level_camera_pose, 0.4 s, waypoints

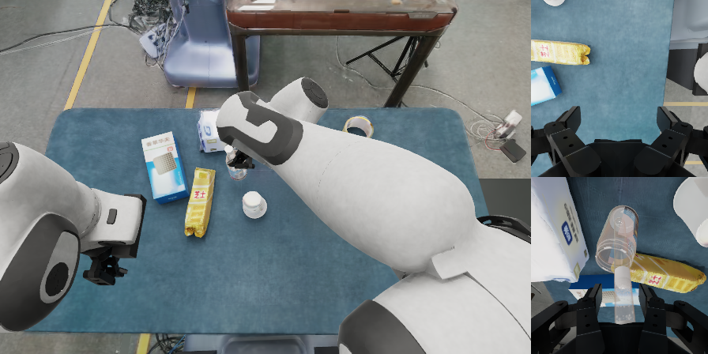R -99 706 378, -56 82 6, 11 14 -98, 42. L -273 567 105, -2 100 -3, 0 -3 -100, 85. Camera 873, -1 92 40, 100 1 0
R475677344444582506511514402042 L432642276498600497500497400085

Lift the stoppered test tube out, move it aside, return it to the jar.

R479672344443582505511514402082
